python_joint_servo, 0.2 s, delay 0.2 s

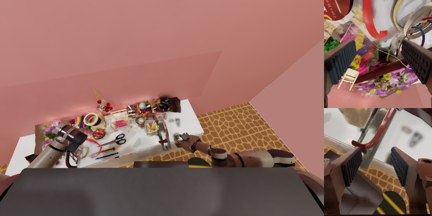R joints 132 -77 -7 106 4 -71 -118, 344 -111 165, 44 37 -82, 64 -76 0, 40. L joints -85 -77 115 -110 15 98 84, 358 568 109, 12 36 -92, -94 33 0, 59. Base. Head 0 58. Camera 129 -2 878, 53 -1 -85, 0 -100 0
right.servo_j([2.299, -1.352, -0.115, 1.842, 0.068, -1.232, -2.051])
right.gripper.move(0.040)
left.servo_j([-1.488, -1.337, 2.010, -1.922, 0.259, 1.709, 1.459])
left.gripper.move(0.059)
base.move(0.000, 0.000, 0.000)
head.move(0.000, 1.011)

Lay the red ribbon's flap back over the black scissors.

left.servo_j([-1.474, -1.302, 1.988, -1.932, 0.197, 1.661, 1.513])
left.gripper.move(0.055)
